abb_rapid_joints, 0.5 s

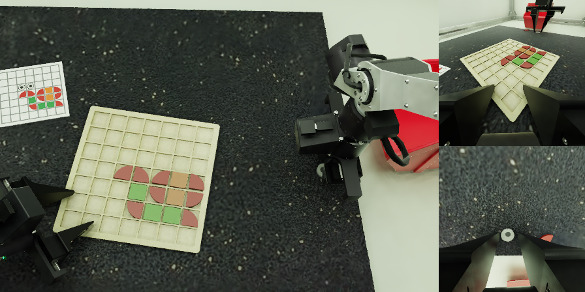R joints 8 106 58 -41 -1 -83, 303 -251 15, 0 1 -100, 100 1 0, 34. L joints -15 99 7 50 31 29, 239 133 14, 48 -66 -58, -83 -55 -5, 53. Camera 9 3 691, 44 -11 -89, -5 -99 10
T_ROB_R: MoveAbsJ [7.9,105.9,58.4,-40.8,-0.5,-82.7], vmax, fine, tool0;
T_ROB_R: g_MoveTo 34.2;
T_ROB_L: MoveAbsJ [-14.8,98.8,7.1,50.4,30.6,28.7], vmax, fine, tool0;
T_ROB_L: g_MoveTo 53.4;

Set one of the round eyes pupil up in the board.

T_ROB_R: MoveAbsJ [7.9,105.2,59.0,-41.9,-0.5,-82.9], vmax, fine, tool0;
T_ROB_R: g_MoveTo 16.0;
T_ROB_L: MoveAbsJ [-14.7,100.2,6.0,46.6,28.1,29.0], vmax, fine, tool0;
T_ROB_L: g_MoveTo 52.4;
